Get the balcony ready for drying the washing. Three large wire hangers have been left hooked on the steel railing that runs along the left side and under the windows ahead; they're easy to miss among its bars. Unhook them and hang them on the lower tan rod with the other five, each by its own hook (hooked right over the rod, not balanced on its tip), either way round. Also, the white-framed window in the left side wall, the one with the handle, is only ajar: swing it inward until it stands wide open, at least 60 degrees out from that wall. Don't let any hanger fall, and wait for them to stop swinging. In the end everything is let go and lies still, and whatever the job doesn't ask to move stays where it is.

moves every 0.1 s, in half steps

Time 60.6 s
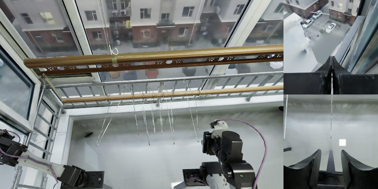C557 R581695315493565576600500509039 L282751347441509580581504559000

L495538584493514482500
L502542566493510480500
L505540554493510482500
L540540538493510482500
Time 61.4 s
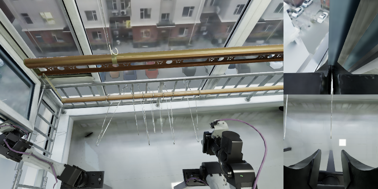C557 R581695315493565576600500509039 L291765355447521582584496555000

L597434557507536510500
L608438568507542510500
L622442573507548510500
L602442570507544510500
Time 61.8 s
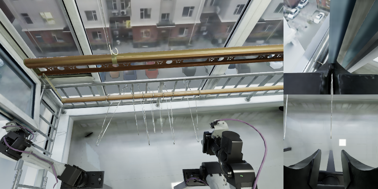C557 R581695315493565576600500509039 L302764356453521586587496549000

L606442576507546510500
L610442578507548510500
L616446573506546508500
L595446561506540508500
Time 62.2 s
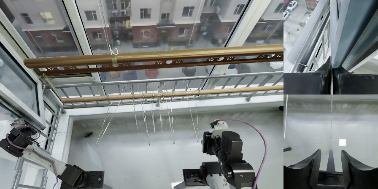C557 R581695315493565576600500509039 L314764362464520591593495538000

L595446565507540510500
L598446568507542510500
L605450564506540508500
L585450553506536508500
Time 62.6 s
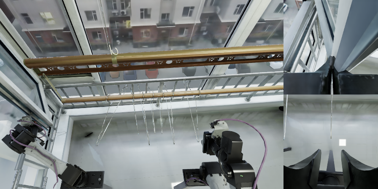C557 R581695315493565576600500509039 L325763368474520595596495527000

L589450559506538508500
L597450565508540508500
L604452570506540508500
L589454559508536508500
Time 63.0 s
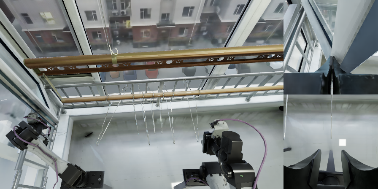C557 R581695315493565576600500509039 L334763374483519597598495518000

L595454565508538508500
L600454570508540506500
L604456574506542506500
L589458559506536506500
